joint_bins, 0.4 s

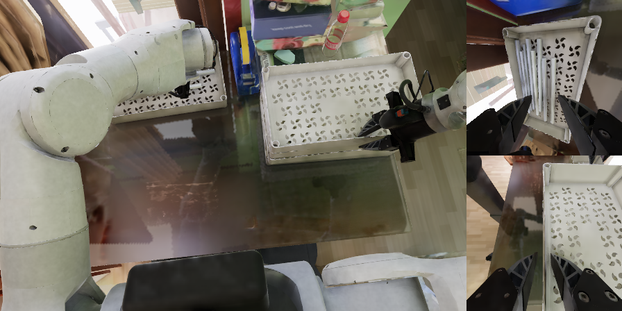R joints -97 34 61 -106 54 -21 53, 288 -345 192, 2 51 -86, 100 -2 1, 22. L joints -23 -96 64 -70 -81 39 -23, 551 84 122, 33 22 -92, -94 -3 -34, 47. Camera 96 -49 892, 27 1 -96, -11 -99 -4

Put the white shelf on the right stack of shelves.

131 130 126 127 130 127 130 76 128 128 128 128 128 128 128 153
